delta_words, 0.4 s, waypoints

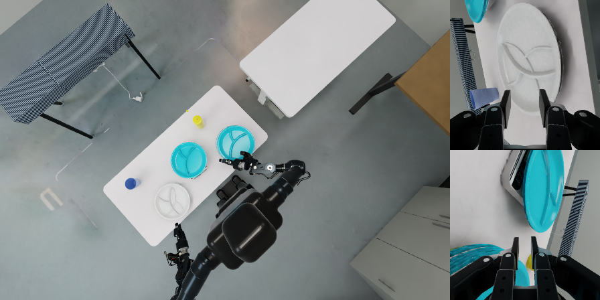R -26 1330 44, -80 57 20, -55 -82 14, 18. L -320 1338 -392, -35 58 74, 25 82 -52, 35. Camera 1461, 0 100 9, 100 0 0

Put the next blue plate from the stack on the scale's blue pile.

R right 148 up 12 away 31 cw 9 close 5 L right 0 tipaway 0 open 1
